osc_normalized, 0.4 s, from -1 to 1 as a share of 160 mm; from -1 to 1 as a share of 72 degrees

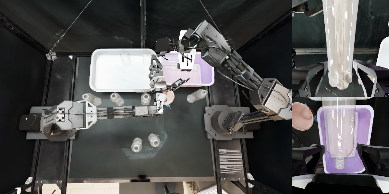R 266 -169 287, 7 -2 -100, 100 -4 7, 59. L 266 -46 287, 100 4 -1, -1 1 -100, 50. Camera -2 0 857, 18 -3 -98, 0 -100 3

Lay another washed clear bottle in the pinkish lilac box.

[0.003, 0.111, -0.045, 0.000, 0.000, 0.000, -0.77, 0.000, 0.000, 0.000, 0.000, 0.000, 0.000, 0.25]
